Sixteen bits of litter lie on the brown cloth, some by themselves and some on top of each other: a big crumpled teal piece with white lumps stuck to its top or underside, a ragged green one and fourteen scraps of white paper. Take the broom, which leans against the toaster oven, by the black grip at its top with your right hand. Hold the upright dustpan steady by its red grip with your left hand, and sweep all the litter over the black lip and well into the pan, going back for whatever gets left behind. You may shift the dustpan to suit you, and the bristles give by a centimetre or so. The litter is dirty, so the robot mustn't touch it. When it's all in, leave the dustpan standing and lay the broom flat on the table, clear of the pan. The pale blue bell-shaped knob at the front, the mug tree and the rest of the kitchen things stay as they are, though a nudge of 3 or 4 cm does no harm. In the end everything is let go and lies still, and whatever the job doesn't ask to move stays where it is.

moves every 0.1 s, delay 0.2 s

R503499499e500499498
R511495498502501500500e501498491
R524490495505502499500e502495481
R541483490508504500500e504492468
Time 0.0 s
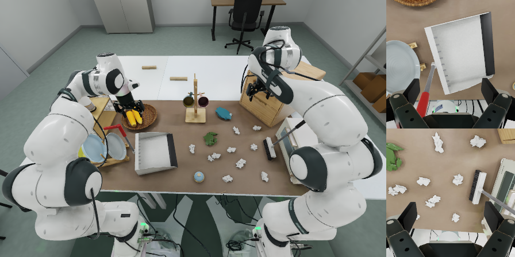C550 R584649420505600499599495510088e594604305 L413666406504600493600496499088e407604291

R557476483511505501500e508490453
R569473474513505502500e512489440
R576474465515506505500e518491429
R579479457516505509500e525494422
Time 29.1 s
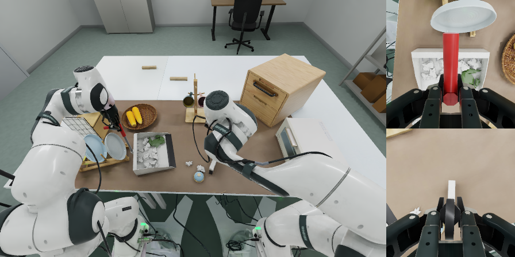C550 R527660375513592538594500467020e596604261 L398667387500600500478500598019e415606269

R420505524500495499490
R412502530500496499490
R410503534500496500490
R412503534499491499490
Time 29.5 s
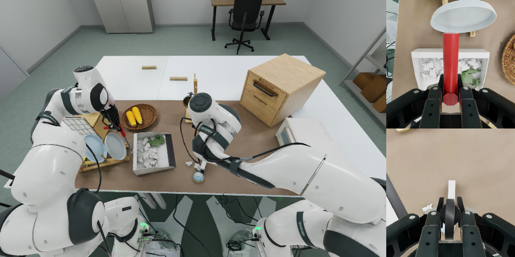C550 R510661378511591540596501473020e591602270 L398667387500600500478500598019e415606269

R415503532499486499490
R422502527499478498490
R427502522499471498490
R430502513499470498490
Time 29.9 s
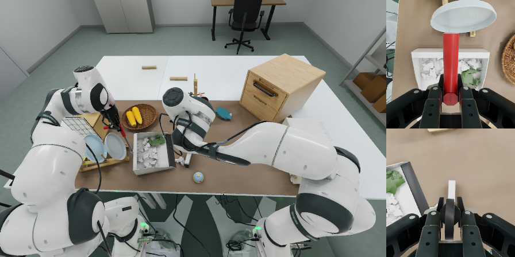C550 R486661387505591541599502483020e581603291 L398667387500600500478500598019e415606269

R430501506500473499490
R430500500501478502490
R430500496501483503490
R431502495500485505490
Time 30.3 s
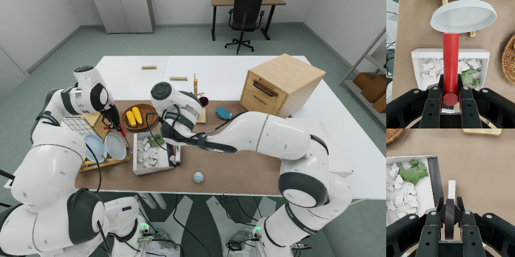C550 R468661391495592540600502508020e574607304 L398667387500600500478500598019e415606269

R432503494500487505490
R433505492500488504490
R434506492500489503490
R454490495501491501490
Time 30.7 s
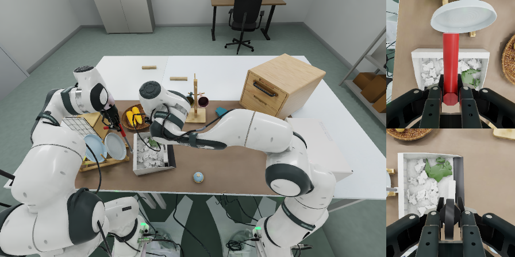C550 R448660389484591537597509521020e566613313 L398667387500600500478500598019e415606269

R475474498501494499490e471519505
R507460508503496496490
R531453514504497494490
R554466519504496491490
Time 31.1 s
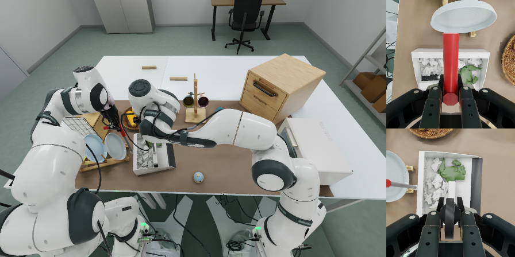C550 R439657388480591535596511526020e560618317 L398667387500600500478500598019e415606269

R570482521504496490490
R585496524503495491490
R597505527503494492490
R603508530503492493490
